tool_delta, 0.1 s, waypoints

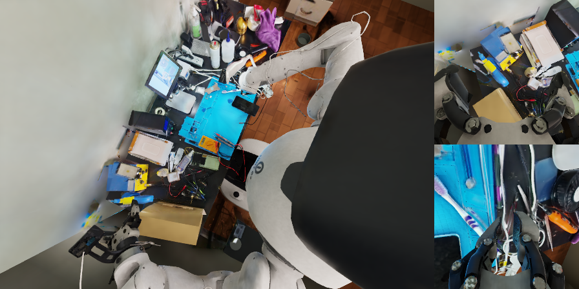R 121 848 478, -16 85 49, 31 -43 85, 17. L -335 545 -184, -60 58 54, 67 1 74, 120. Camera 895, 0 99 11, 100 0 0

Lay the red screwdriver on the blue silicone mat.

R497504503499499497499
